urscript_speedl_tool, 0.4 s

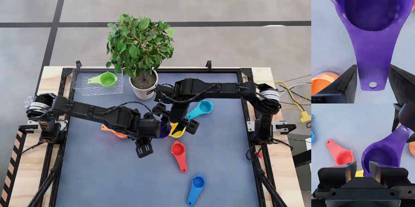R 65 888 283, -24 87 -43, -86 1 50, 24. L -41 900 266, 26 96 11, 35 1 -94, 33. Camera 1027, 1 91 42, 100 -1 0

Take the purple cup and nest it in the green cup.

speedl(in_tool([0.000, 0.001, -0.035, 0.00, 0.00, 0.00]), a=5) # right
rq_move(178) # right
speedl(in_tool([-0.005, 0.000, -0.007, 0.00, 0.00, 0.00]), a=5) # left
rq_move(255) # left
